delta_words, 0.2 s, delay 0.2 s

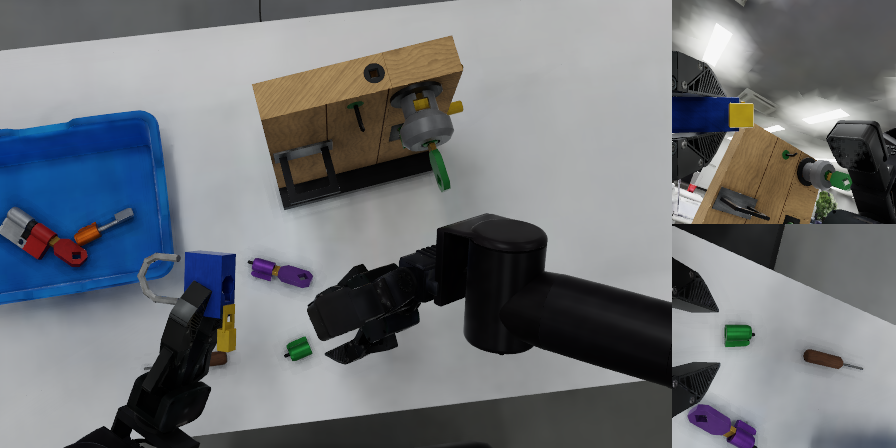R -10 1117 101, -48 86 -18, -38 -2 92, 46. L -145 938 127, 36 -41 84, 45 86 23, 28. Camera 1178, 0 98 22, 100 0 0

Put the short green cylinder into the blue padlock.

R left 3 down 9 near 2 tipaway 0 L right 0 tipaway 0 close 28
